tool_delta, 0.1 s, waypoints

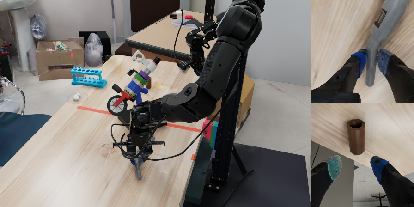R 215 720 1318, 25 96 10, -42 1 91, 39. L -58 760 799, -11 99 3, 98 10 17, 15. Camera 776, 0 55 84, 100 0 0

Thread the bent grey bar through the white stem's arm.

R529487447504528500492 L524503425496515497485
